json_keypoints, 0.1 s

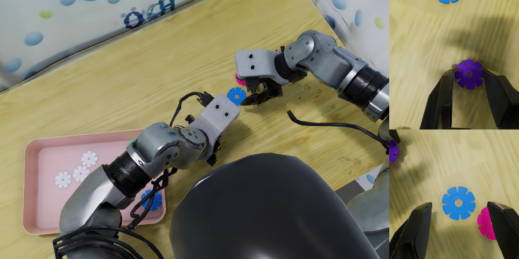R 304 -151 41, 17 55 -82, 95 -31 -1, 51. L 242 -58 25, 18 -45 -88, -91 -40 2, 30. Camera 87 48 713, 25 -11 -96, -39 -92 0
{"right": {"points": [283.7, -217.0, 139.6, 269.6, -140.2, 41.8, 337.4, -162.0, 40.8]}, "left": {"points": [219.8, -3.8, 130.5, 218.9, -67.6, 25.9, 264.4, -47.5, 25.0]}}

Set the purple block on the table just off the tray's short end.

{"right": {"points": [283.9, -216.9, 139.7, 270.1, -140.2, 41.8, 337.4, -161.9, 40.9]}, "left": {"points": [223.6, -15.2, 125.6, 223.0, -78.4, 21.0, 266.8, -60.5, 20.6]}}
